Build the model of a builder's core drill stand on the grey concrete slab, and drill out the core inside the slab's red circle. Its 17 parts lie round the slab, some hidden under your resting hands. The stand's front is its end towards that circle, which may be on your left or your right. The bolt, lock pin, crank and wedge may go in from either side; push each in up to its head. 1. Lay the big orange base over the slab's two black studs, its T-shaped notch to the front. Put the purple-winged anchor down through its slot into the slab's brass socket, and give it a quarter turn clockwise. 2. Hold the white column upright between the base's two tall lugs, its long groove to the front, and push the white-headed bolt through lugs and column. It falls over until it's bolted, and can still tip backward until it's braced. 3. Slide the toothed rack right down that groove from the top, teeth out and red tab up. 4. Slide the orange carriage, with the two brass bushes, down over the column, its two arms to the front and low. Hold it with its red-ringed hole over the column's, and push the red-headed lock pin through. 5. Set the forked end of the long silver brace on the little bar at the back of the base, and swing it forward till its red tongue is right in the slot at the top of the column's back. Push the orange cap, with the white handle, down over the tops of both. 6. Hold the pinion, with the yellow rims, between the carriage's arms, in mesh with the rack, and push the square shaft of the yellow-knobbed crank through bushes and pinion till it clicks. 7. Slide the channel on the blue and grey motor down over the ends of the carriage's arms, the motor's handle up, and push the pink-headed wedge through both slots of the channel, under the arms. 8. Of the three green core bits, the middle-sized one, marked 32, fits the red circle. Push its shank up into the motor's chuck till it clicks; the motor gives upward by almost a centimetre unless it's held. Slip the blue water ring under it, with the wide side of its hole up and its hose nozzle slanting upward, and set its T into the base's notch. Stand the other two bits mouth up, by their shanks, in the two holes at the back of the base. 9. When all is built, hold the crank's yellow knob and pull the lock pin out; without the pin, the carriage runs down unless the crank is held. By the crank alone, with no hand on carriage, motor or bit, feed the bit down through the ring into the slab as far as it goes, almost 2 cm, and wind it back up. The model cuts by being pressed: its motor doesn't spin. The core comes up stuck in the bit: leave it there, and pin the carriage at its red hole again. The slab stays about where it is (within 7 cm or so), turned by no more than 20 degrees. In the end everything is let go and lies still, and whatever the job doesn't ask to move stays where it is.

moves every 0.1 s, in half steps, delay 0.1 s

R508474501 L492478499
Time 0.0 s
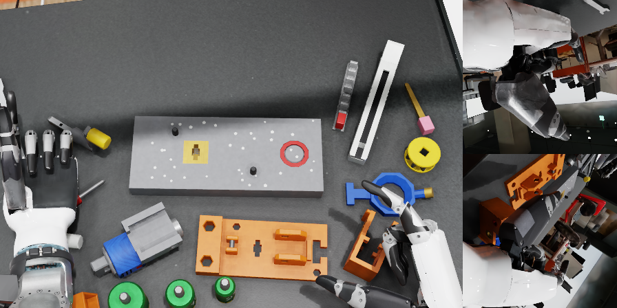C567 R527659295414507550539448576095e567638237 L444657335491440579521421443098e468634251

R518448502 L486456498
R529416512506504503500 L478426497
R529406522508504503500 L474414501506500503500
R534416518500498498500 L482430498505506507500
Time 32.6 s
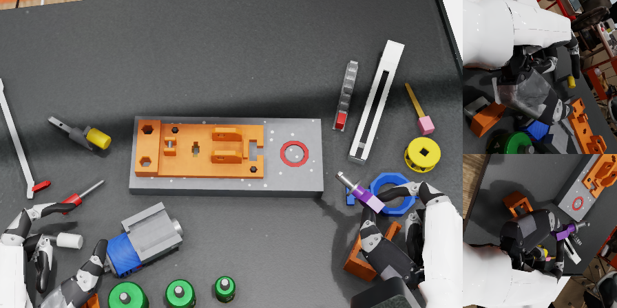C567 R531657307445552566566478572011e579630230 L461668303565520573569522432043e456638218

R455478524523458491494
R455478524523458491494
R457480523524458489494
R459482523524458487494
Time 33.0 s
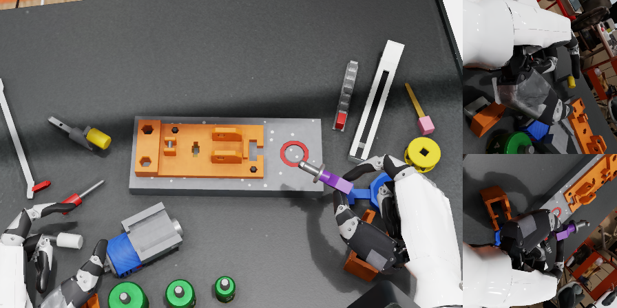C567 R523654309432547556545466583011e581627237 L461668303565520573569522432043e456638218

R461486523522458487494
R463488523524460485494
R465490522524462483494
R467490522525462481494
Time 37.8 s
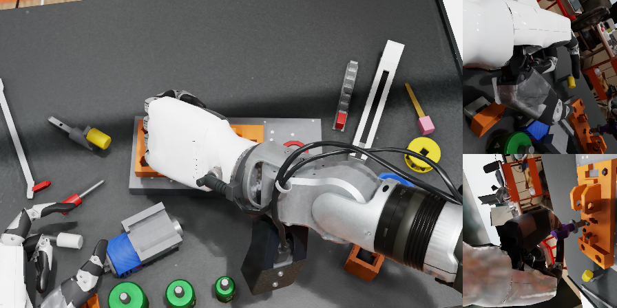C567 R493670327501575567400498505011e551614277 L461668303565520573569522432043e456638218

hold
R500504502490498501494
R501508504479498503494
R503516504469498504494
R504520501467498504494
R502516496475498503494
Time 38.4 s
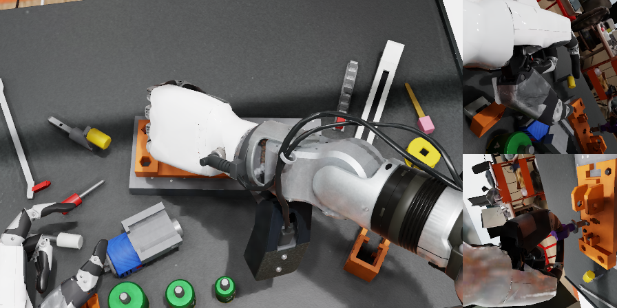C567 R493670328499582558400496503011e549613279 L461668303565520573569522432043e456638218

R505512495486500500494
R503508492494500501494
R499504494
R499504494
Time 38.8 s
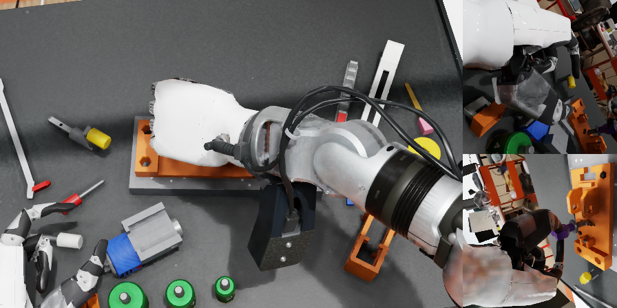C567 R493671328499584554400496504011e548611279 L461668303565520573569522432043e456638218

R499506494
R499506496
R501504496
R502504496
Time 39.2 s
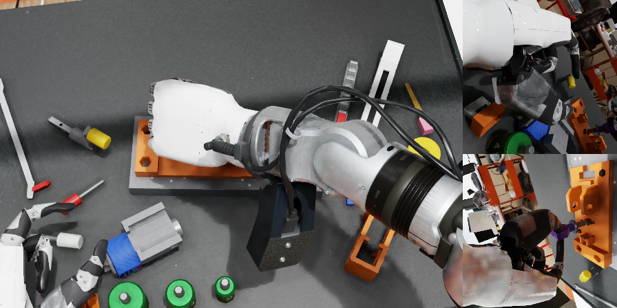C567 R493671328498585553400496504011e548612279 L461668303565520573569522432043e456638218

R502504496
R502504498
hold
hold
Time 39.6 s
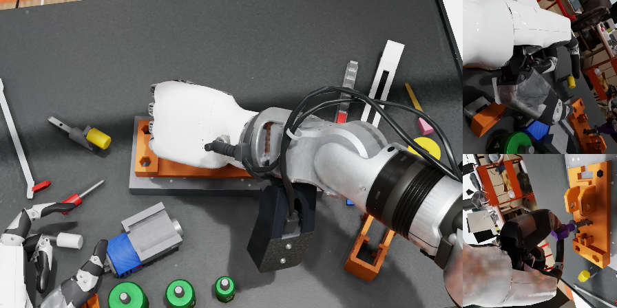C567 R493671328498585553400496504011e548612279 L461668303565520573569522432043e456638218

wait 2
R500502500
R498504500
R498506500
R498506500
hold
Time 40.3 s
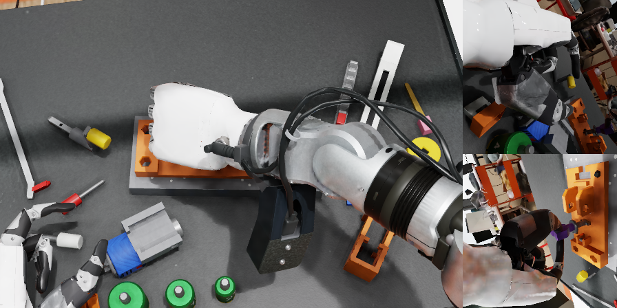C567 R493672327498585552400496504011e547612279 L461668303565520573569522432043e456638218

R500502502
R500502502
R498504502
R498502504
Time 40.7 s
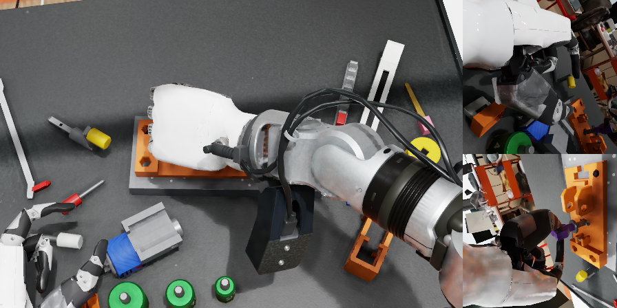C567 R493672327498585552400496504011e547612279 L461668303565520573569522432043e456638218

R498502504
hold
R500500502
R502500502
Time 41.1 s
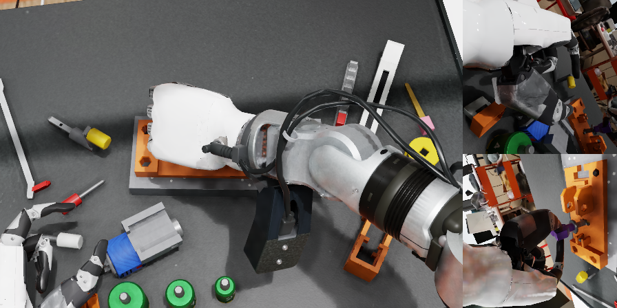C567 R493673328498585553400495504011e546612279 L461668303565520573569522432043e456638218

hold
R500500502
hold
R500500502504500501494
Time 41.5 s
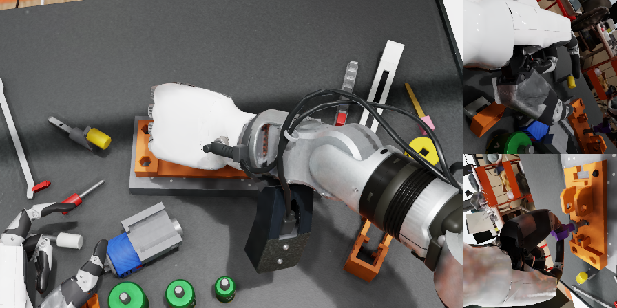C567 R493673328498585552400495504011e546613279 L461668303565520573569522432043e456638218

R500500498508500501494
R500498498512500502494
R499500496512500500494
R499502496512500500494
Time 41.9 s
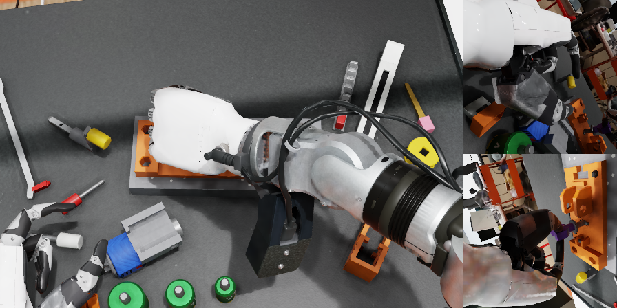C567 R493674327498582557400495503011e548614278 L461668303565520573569522432044e456638218

R501502496514502500494
R501502494518502500494
R501502494520500501494
R499500496514500500494
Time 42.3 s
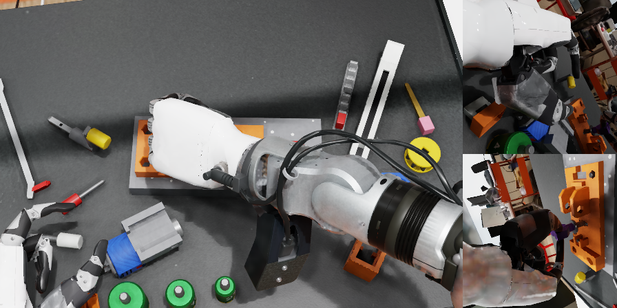C567 R493674327498576565400495503011e550616277 L461668303565520573569522432044e456638218

R500500498506500501494
hold
hold
hold
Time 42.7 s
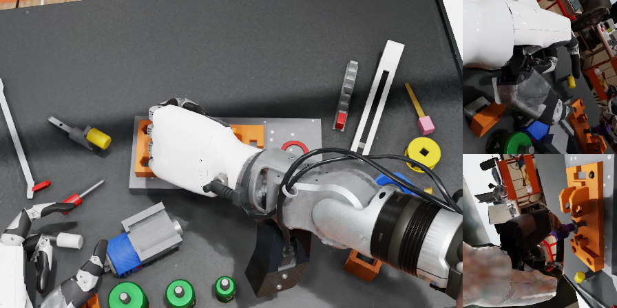C567 R493674327498575566400495503011e551617276 L461668303565520573569522432044e456638218

R500506500
R500510500
R500514500
R500516500
R500518500
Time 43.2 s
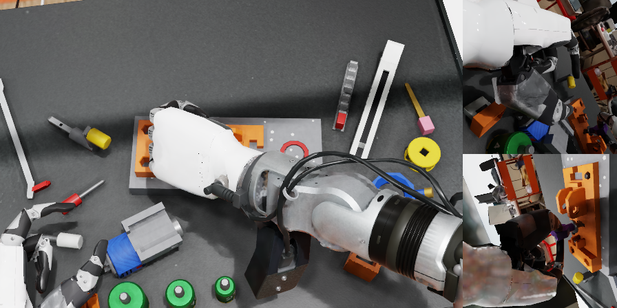C567 R493676327498575566400495503011e550618276 L461668303565520573569522432044e456638218

R500518500
R502514500
R502512498498500498494
R502508498
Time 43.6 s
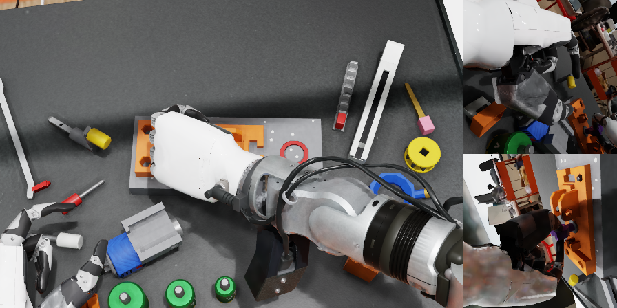C567 R493678327498575566400495503011e549619275 L461668303565520573569522432044e456638218

R502506496
R502506496
R502506496
R502506496
R502506496
R502506496
R502506498
R502504498
R500504498
R502504498
R502504498
R502504498
R502504498
R500504498
R500504498
R502504498
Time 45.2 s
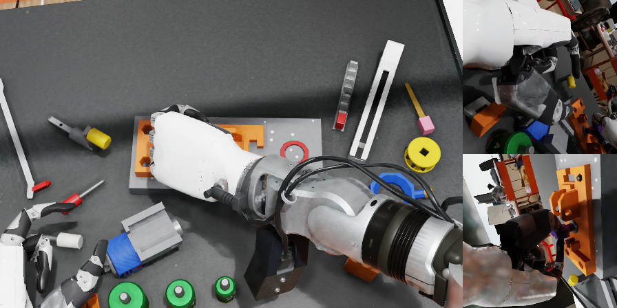C567 R493678327498575566400495503011e549619275 L461668303565520573569522432044e456638218

R500502498500512502494
R500502498500524502494
R500500500500534502494
R498500500498536502494
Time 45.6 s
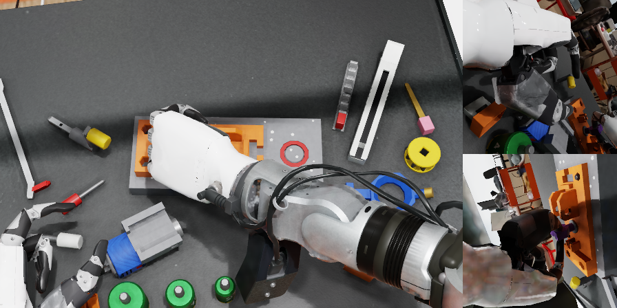C567 R492678327505575566401495513011e547620274 L461668303565520573569522432044e456638218

R500502500498536502494
R500502500500536502494
R502502500500536502494
R502502500500536502494
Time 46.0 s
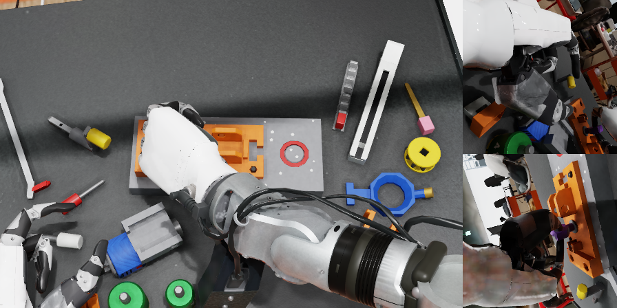C567 R491678326519575563406495534011e542622273 L461668303565520573569522432044e456638218

R502502500500524502494
R504502501500512502494
hold
hold
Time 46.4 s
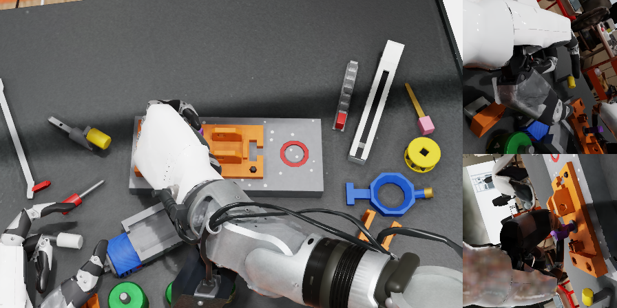C567 R491678326525575561410495542011e539623271 L461668303565520573569522432044e456638218

hold
hold
hold
hold
hold
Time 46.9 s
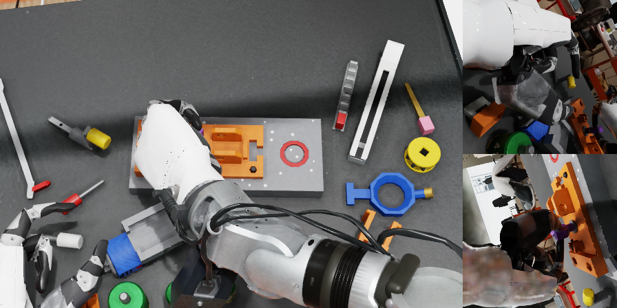C567 R491678326524575561410494543011e539624271 L461668303565520573569522432044e456638218

R500500500500500500514
R498498502500500500513
R498498502500500500508
R497494506
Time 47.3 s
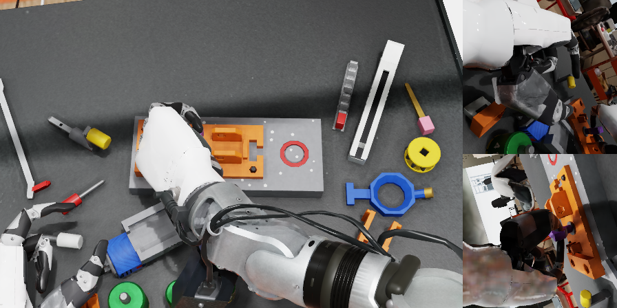C567 R492680325526576560410496543014e539624271 L461668303565520573569522432044e456638218

R497488510
R497488510
R495488507
R495488507
R495490507
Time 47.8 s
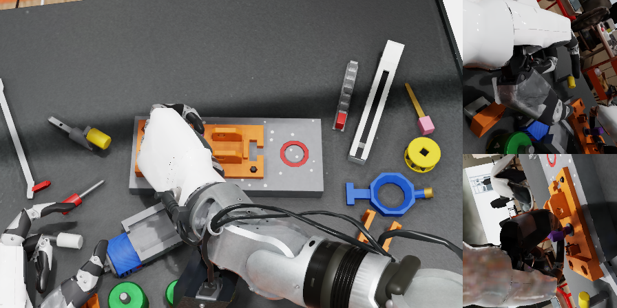C567 R492680326526576560410496543014e539624271 L461668303565520573569522432044e456638218

R495490505
R497492506
R496498499
hold
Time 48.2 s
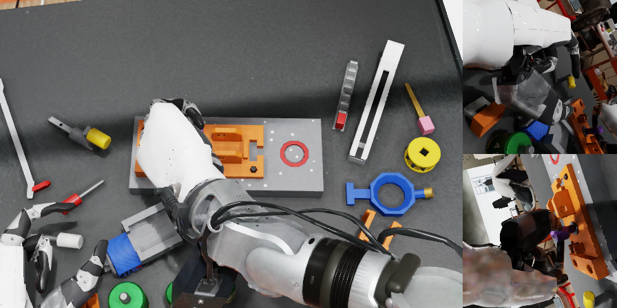C567 R492679327525575561410495544014e539623271 L461668303565520573569522432044e456638218

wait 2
R500492500
R498482502
R498472504
R503468506
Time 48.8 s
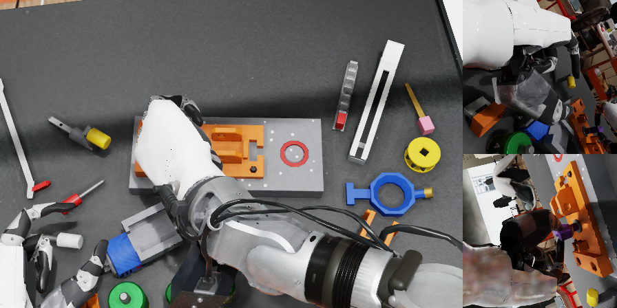C567 R491676327525575561410495543014e540622272 L461668303565520573569522432044e456637218

R503466508 L516500514496504514500
R503466506 L533500528492508529500
R515456512497504512500 L544500534491512539500
R526444517495508524500 L548502532489514543500
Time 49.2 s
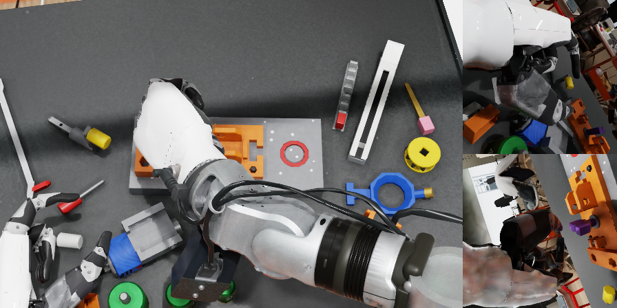C567 R493669329525575561410494544014e544620274 L464667307564530570564529429044e455637218

R534438520494512533500 L543502530489514543500
R530440516491514539500 L539498529490514543500
R532444516490514543500 L537496527492514543500
R532442518492516545500 L535496525492514545500
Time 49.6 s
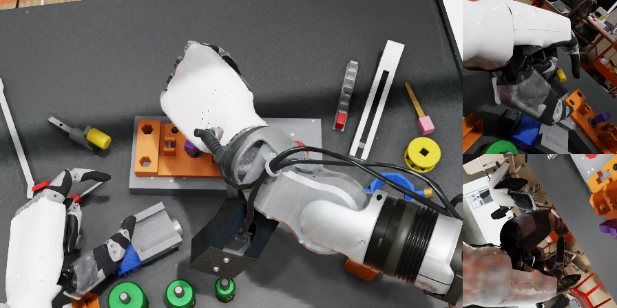C567 R499660333514581556417479551014e553618275 L470667312560550563550538422044e453636219

R536442521492516543500 L533496524492512545500
R534440520492516543500 L531496524492512545500
R537440523492516543500 L531496522492510545500
R538442521492516543500 L529496522492510545500
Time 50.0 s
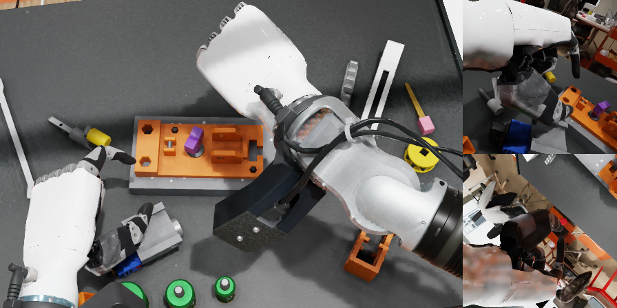C567 R504651336499585552429463560014e561617274 L475666316549567555533545417044e452635224

R542440521492518543500 L527496522492510545500
R544438522492518543500 L526496521492510545500
R547434524492518543500 L524496519492508545500
R549432526494516544500 L522494519494508546500
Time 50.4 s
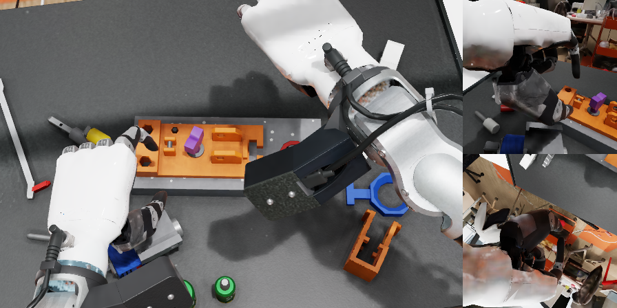C567 R511642340485586549446451569014e566616272 L479666319533581548516546412044e452635231

R551430527495514542500 L522494519494508544496
R551428527495514538500 L518494518495506542500
R544442522494512530500 L514494514498504532500
R527464513498506518500 L512494516497504536500
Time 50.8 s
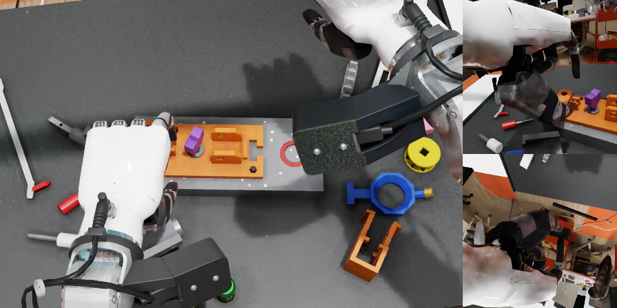C567 R518631344471583548464444575014e570615271 L483665322516589543501543410044e454633239

R513482506499502508500 L514494518495506540500
R508490503 L515492522496506546500
R508490503 L516494520494506546500
R508490503 L514494520494506548500
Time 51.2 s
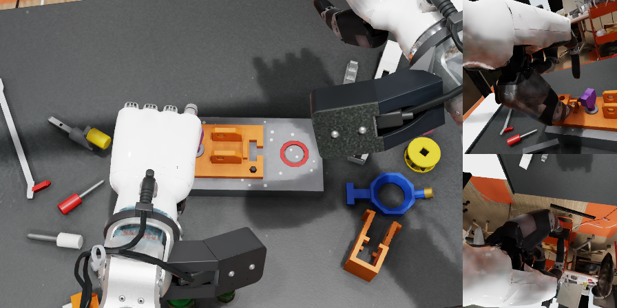C567 R518630344469583547465444575014e571614271 L486665324497593538487537408044e457631248

R506490503 L511494522496506548500
R504492502 L509494521496504548500
R502496502 L507494523496504548500
L505492523496504548500
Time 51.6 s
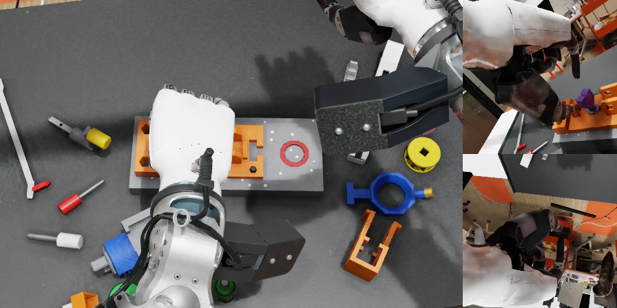C567 R519629345468582547466443575014e571614271 L489664327475591533474526407044e463628256

L505494523496506548500
L503496523496506548500
L503496523496506546500
L500494518498504534500
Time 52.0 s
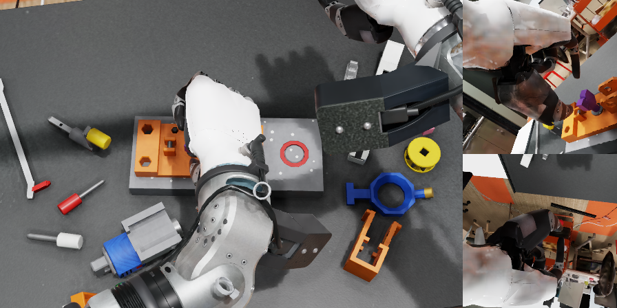C567 R519629345468582547466443575014e571614271 L491665329453584529465513407044e470625262

L496494518500504528500
L494496517500506528500
L497496520500506530500
L498492518503504523500
